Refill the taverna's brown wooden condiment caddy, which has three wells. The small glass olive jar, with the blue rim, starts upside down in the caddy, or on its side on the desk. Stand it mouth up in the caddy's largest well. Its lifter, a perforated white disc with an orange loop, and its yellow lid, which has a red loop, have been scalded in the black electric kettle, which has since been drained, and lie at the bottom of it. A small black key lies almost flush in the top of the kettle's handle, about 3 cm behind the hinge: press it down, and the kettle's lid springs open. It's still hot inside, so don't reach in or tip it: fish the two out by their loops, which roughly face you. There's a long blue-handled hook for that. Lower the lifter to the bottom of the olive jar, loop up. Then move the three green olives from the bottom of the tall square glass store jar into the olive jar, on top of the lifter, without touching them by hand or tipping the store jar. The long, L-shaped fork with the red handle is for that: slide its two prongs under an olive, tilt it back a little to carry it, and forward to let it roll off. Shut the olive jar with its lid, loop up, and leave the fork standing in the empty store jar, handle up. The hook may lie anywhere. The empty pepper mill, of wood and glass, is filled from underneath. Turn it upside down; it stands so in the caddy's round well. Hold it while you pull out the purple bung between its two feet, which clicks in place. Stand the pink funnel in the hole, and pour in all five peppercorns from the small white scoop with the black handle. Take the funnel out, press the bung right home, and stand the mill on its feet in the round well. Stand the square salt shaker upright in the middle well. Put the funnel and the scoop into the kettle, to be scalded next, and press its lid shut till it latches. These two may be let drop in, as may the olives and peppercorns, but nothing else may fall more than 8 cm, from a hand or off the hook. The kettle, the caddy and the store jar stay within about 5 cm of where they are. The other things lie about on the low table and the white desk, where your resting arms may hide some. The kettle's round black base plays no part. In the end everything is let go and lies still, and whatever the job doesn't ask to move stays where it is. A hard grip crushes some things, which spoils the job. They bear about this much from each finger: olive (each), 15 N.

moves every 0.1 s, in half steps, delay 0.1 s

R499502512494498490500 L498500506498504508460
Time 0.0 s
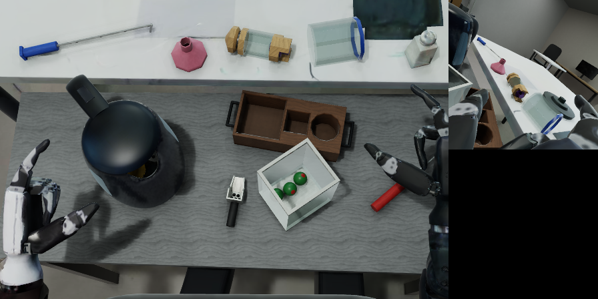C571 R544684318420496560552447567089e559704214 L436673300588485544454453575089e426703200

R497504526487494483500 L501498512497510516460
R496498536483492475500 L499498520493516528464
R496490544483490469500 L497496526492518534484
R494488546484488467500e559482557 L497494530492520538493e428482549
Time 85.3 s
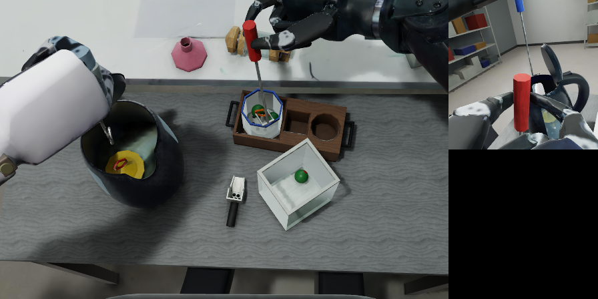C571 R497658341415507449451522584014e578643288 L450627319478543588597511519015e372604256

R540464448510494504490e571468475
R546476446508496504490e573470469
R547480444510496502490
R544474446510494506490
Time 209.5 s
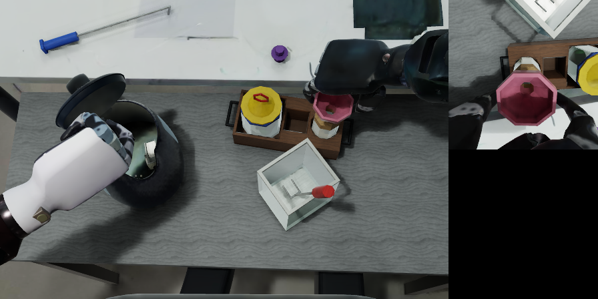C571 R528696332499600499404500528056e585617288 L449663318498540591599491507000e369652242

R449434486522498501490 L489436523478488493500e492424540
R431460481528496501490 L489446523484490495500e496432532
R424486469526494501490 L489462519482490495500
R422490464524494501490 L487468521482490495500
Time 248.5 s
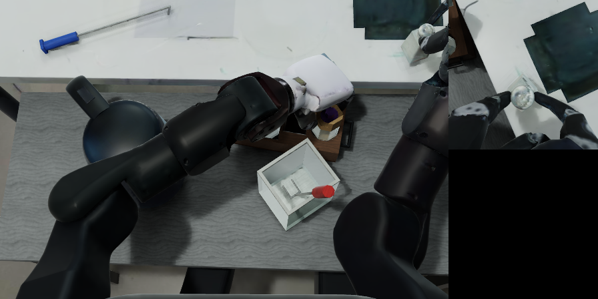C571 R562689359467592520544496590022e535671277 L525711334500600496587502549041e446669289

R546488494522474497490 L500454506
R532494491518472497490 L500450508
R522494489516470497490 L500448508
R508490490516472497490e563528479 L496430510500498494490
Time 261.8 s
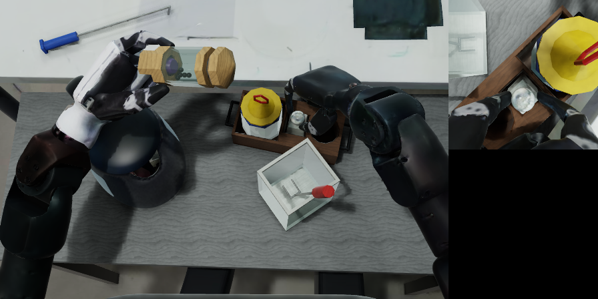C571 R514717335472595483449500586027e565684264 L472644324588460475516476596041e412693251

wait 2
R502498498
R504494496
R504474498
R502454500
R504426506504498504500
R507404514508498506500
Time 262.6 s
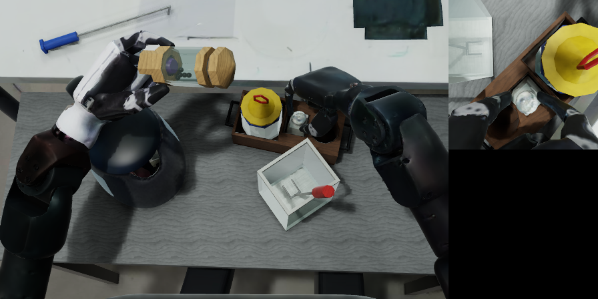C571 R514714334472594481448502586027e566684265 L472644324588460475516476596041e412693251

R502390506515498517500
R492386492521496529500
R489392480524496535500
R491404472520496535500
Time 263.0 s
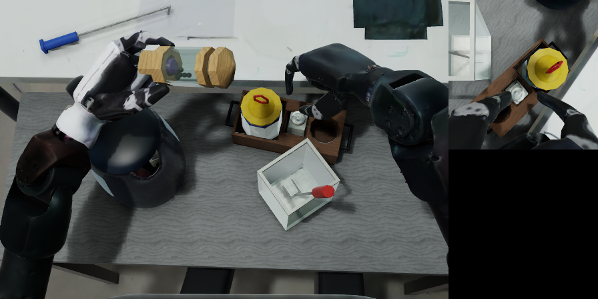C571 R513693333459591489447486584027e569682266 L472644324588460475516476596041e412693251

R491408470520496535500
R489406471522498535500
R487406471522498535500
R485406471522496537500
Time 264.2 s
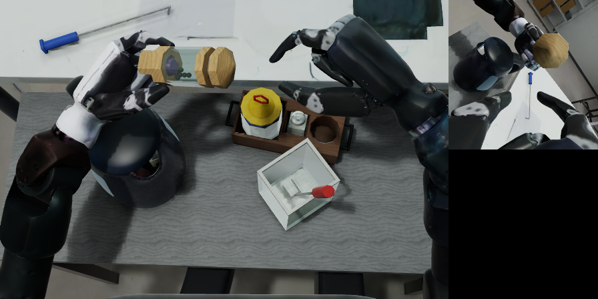C571 R506642319410542511474428565027e560690258 L472644324588460475516476596041e412693251

R487450481513496515500
R492474490506498508500
R498488494
R498490494
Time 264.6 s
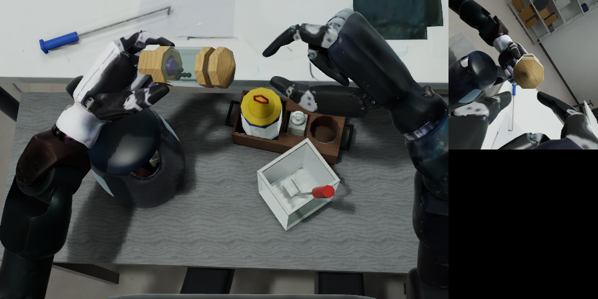C571 R503634317406530512482421559027e555690259 L472644324588460475516476596041e412693251

R500492496
R500492496
R500494496
R498494496
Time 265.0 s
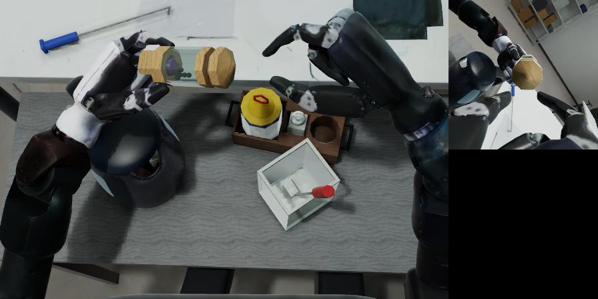C571 R503633316405530512483421559027e555690259 L472644324588460475516476596041e412693251

R500496498
hold
hold
hold
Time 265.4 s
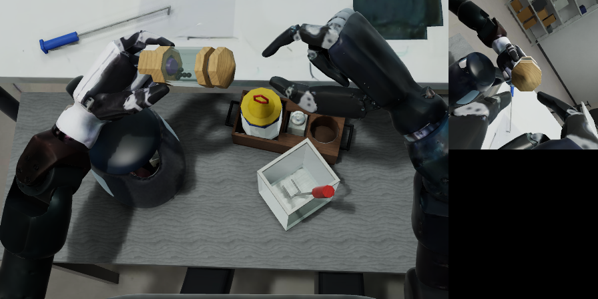C571 R503633316405529512483420558027e555690259 L472644324588460475516476596041e412693251

hold
R500500500500500500538
R500500500500500500538
R500500500500500498521
R500500500500500500505
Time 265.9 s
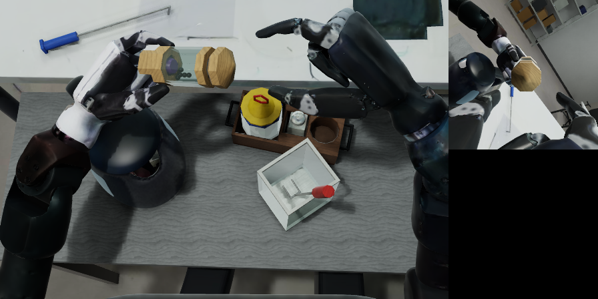C571 R503633316405529512483420558059e555690259 L472644324588460475516476596041e412693251

hold
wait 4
R480506505
R464510508
R456510506
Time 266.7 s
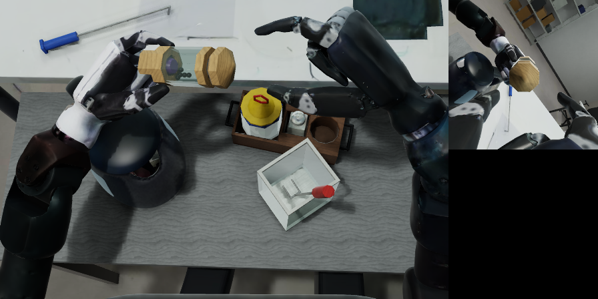C571 R503632316405529513483420558061e554690259 L472644324588460475516476596041e412693251

R472508503
R478506505
R478508507
R476510505
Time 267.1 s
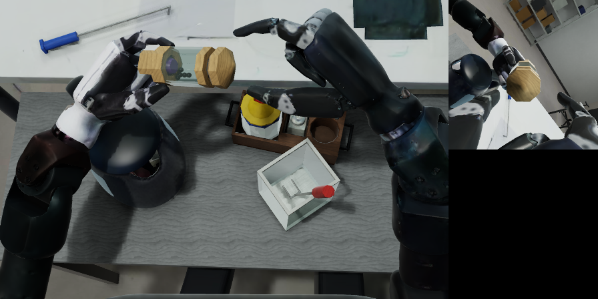C571 R497634317405529513483420557061e550690258 L472644324588460475516476596041e412693251

R480508503
R482508505
R482508505
R482508505
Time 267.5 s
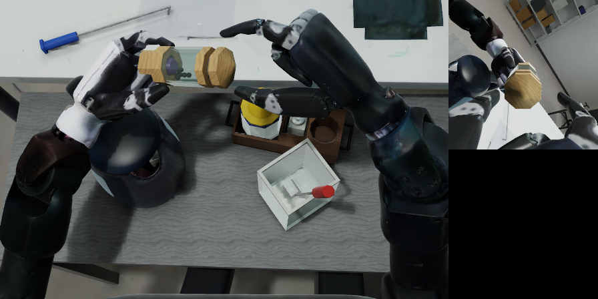C571 R494634317405529513483420557061e548690258 L472644324588460475516476596041e412693251

R486508505
R492506504
R496504502
R496504502
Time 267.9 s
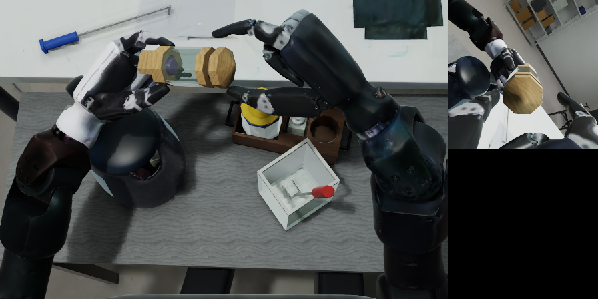C571 R492635318405529512483420557061e547690258 L472644324588460475516476596041e412693251

R498504502
R498504502
hold
hold
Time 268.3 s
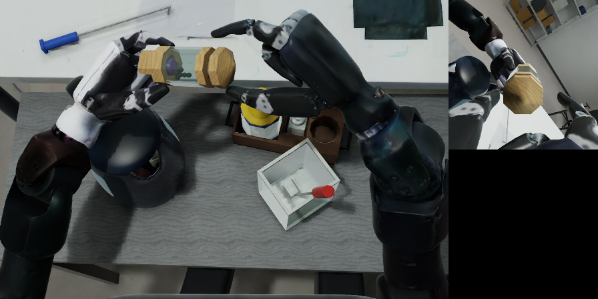C571 R492635318405529513483420557061e546690258 L472644324588460475516476596041e412693251

hold
hold
R498502498500500500460
R494504496500500500460
R496502496500500500460
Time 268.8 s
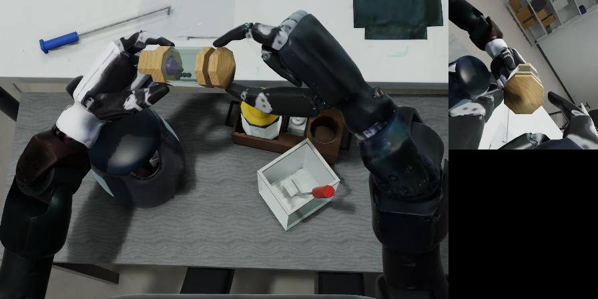C571 R491636318405529513483420558044e546691258 L472644324588460475516476596041e412693251

R498502498500500500464
R498500498500500500464
R498500498500500500464
R496500496
R498500498
hold
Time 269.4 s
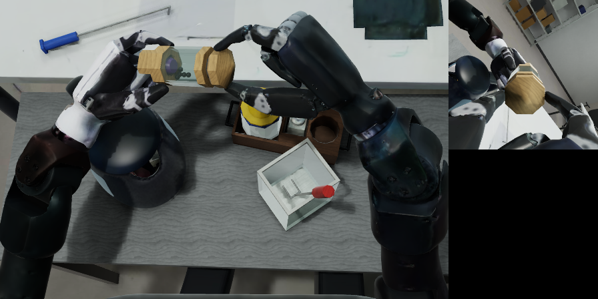C571 R491636318405529513484420558041e546691257 L472644324588460475516476596041e412693251

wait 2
L500500498500500500530
L500500498500500500530
L500500498500500500522
L500504502498500500505
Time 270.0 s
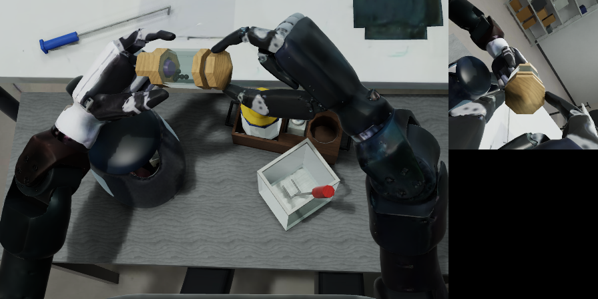C571 R490636318405529512483420558041e546691257 L472643323588460475516475596059e412693251

L500504502
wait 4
L474510509
L449520514
R508510504498500490490 L427518517
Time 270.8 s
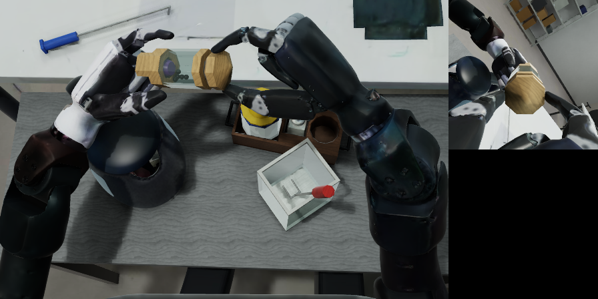C571 R490636318405529513483420558041e546691257 L470644324588460474517475595060e410692251

R518520505495500478490 L421512514e445474491
R518514505497500480490 L440506509e454476492
R522510507499500480490 L442500503
R526516509497500476490 L436492495
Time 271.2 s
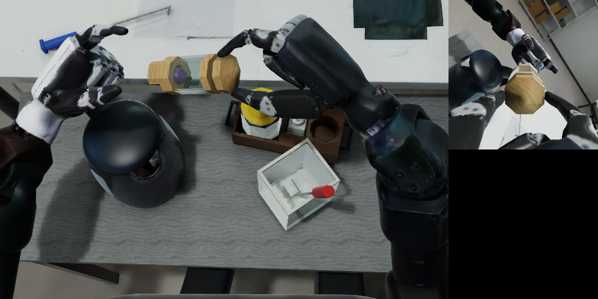C571 R493640319408539510475425562041e550690259 L457645326588459475516475596060e402688250

R528518509497502474490 L432488495
R539524512497502470490 L426486497
R547532514494500464490 L426484495
R537522512497502474490 L448490498
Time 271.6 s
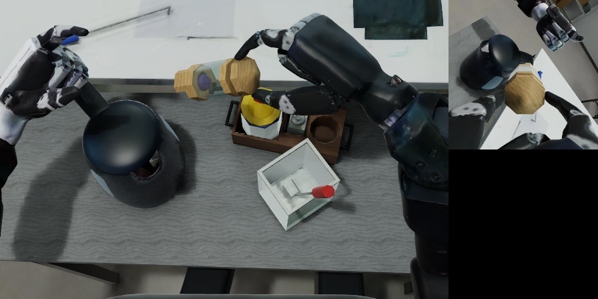C571 R498645320417555507462434565041e558686263 L445642325587459474516475595060e396685248

R543522514499502476490e543480514 L476498501
R553536516495502470490 L496504498e486488497
R545530516495502474490 L502504498e488490497
R549530518497502474490 L500504500
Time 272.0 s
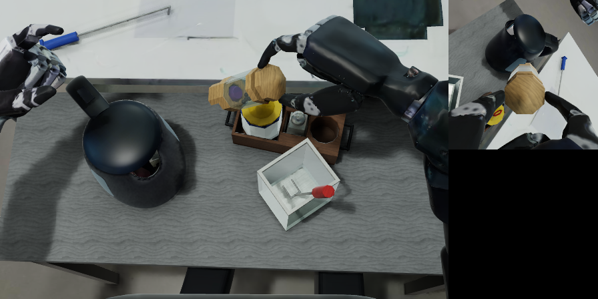C571 R504651321426567504452443567041e565683265 L440641325588459475516475595060e392682247

R555538515497500470490
R551536516497502474490e568468505
R551538518495502472490e572462505
R557546519493502468490
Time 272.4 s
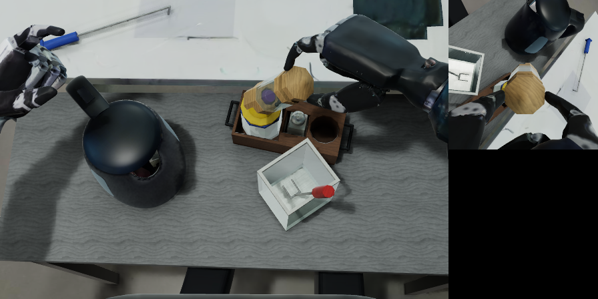C571 R513658323440580502443455569041e576679267 L440641325588460474516475595060e391681247

R549540518495502474490
R541542518495502472490
R539554518493500468490e546460508
R531544515495500474490e544460508
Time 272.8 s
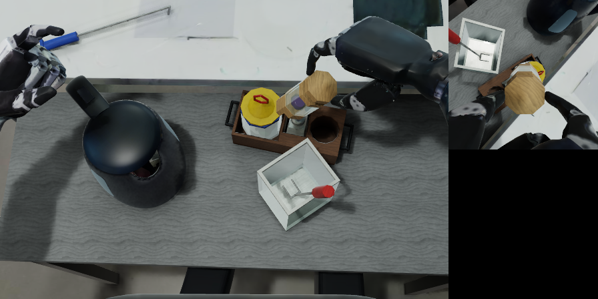C571 R521667326455589497437470571041e583674268 L440641325588460475516475595060e391681247

R529546517497502474490
R523556521495502470490
R513552515493500474490
R505548512493498478490e507474516
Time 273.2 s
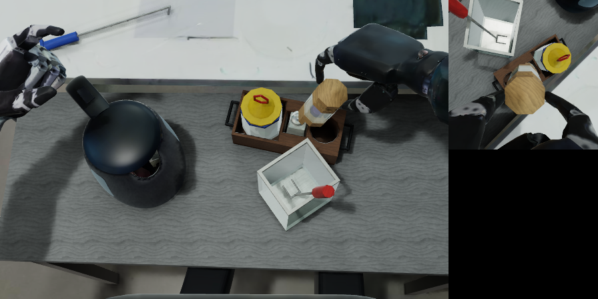C571 R525678328472596493433486573041e588669269 L440641325588460475516475595060e391681247

R503546514495498480490e507474516
R509544516495500480490
R511530516497502486490
R504522510500502492490
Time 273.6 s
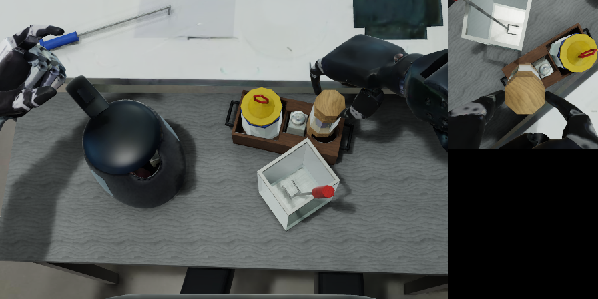C571 R526688330484598487431498572041e588666272 L440641325588460475516475595061e391681247

R500520506
R498520504
R498520502e506496500
R500522500e508496500 Le492492498
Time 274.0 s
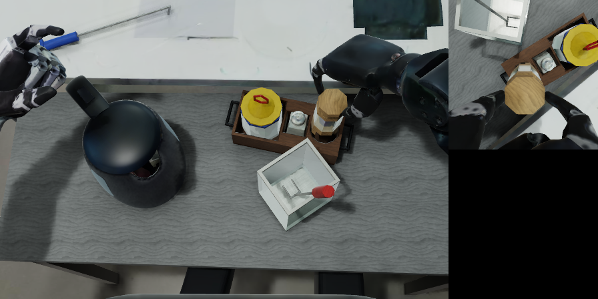C571 R526691331486598488432499573041e587666272 L440641325588460475516475595061e391681247

R504520500500500496490 Le492494498
R508516506
R506514504
R504510502
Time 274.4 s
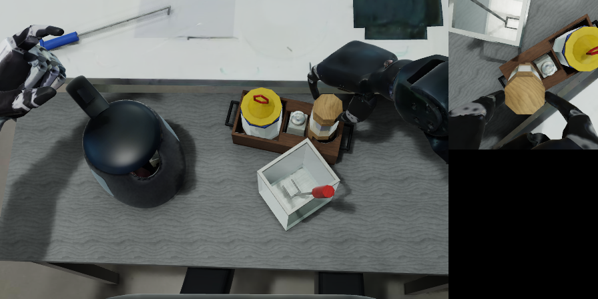C571 R525694331487598488431500572041e587666272 L440641325588460475516475595061e390680247

R504506502
R502504502
R502502502
hold
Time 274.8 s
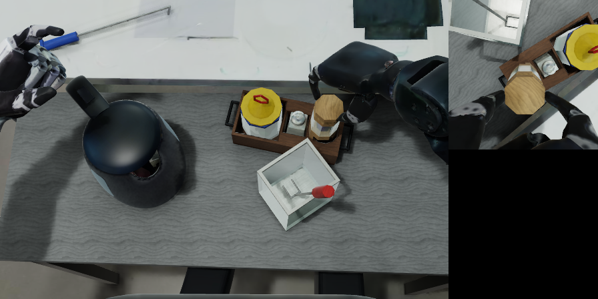C571 R526695331488598488431500573041e587666271 L440641325588460475516475596061e390680247

hold
hold
hold
hold
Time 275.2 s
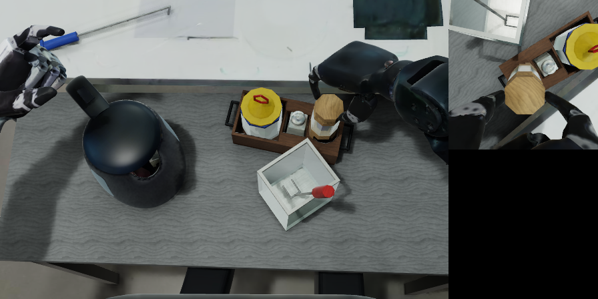C571 R526695331488599488431500573041e587666271 L440641325588460475516475596061e390680247

hold
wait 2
R502502504500500498490
R506504506502500494490
R504502504
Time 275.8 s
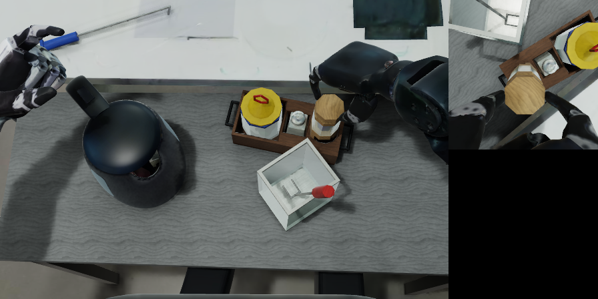C571 R526695331488599488431501573041e587666271 L440641325588460475516475596061e390680247

R498496502
R498494502
R498494502
R498496502
R498496502
R500496502
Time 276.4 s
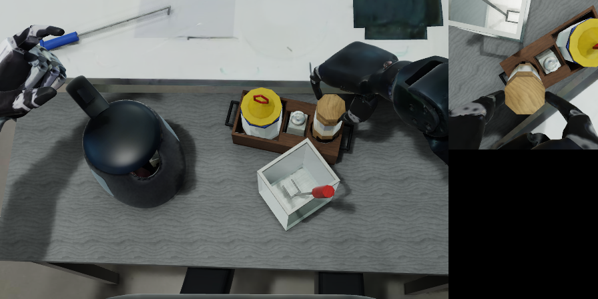C571 R526696331490599488431502573041e587666272 L440641325588460475516475596061e390680247

hold
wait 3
R500504500
R500508500
R500510500
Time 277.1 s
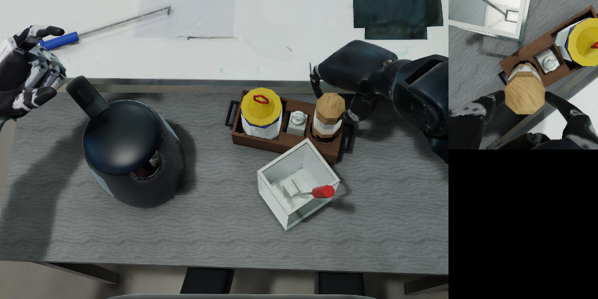C571 R526696332490599489431502573041e587666272 L440641325588460475516475596061e390680247

R500512498
R500516498
R500520498
R502518498
